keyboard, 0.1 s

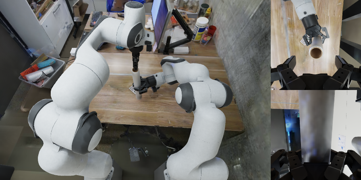R -20 878 577, -95 7 -31, 31 -5 -95, 21. L 0 645 591, 2 100 2, -6 2 -100, 85. Camera 1090, -1 85 53, 100 1 0

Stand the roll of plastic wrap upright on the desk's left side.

R> x20
